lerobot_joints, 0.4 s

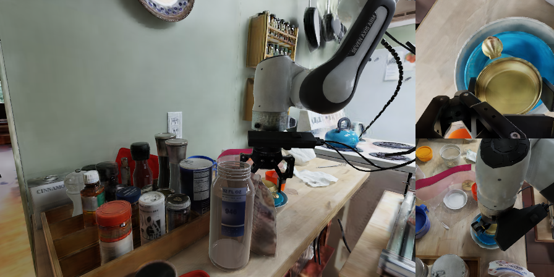R joints -12 6 52 -146 -11 149 97, 344 296 68, 0 -1 -100, 75 66 -1, 73. Camera 64 763 315, 73 -65 -20, -67 -75 2
{"j1.pos": -12.5, "j2.pos": 5.9, "j3.pos": 52.1, "j4.pos": -145.5, "j5.pos": -10.6, "j6.pos": 148.9, "j7.pos": 97.0, "grip.pos": 83}

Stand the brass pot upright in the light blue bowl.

{"j1.pos": -12.6, "j2.pos": 6.5, "j3.pos": 52.4, "j4.pos": -144.6, "j5.pos": -10.4, "j6.pos": 148.2, "j7.pos": 96.8, "grip.pos": 38}
